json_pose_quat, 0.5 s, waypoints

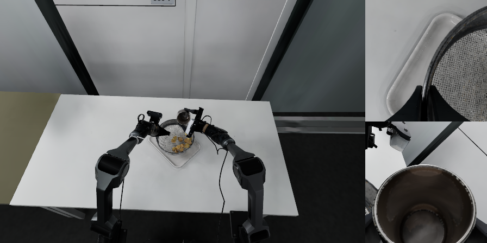R 511 3 189, 59 79 -13, 64 -37 68, 74. L 481 140 81, 43 -13 -89, -22 -97 3, 6. Camera -93 0 1058, 55 1 -83, 3 -100 2
{"right": {"position": [0.511, 0.003, 0.189], "rotation": [0.058, -0.501, -0.560, -0.657], "gripper": 0.074}, "left": {"position": [0.481, 0.140, 0.081], "rotation": [0.043, 0.967, -0.105, 0.227], "gripper": 0.006}}

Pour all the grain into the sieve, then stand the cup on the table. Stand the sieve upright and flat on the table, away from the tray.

{"right": {"position": [0.516, -0.067, 0.180], "rotation": [0.056, -0.622, -0.458, -0.633], "gripper": 0.033}, "left": {"position": [0.481, 0.139, 0.082], "gripper": 0.000}}
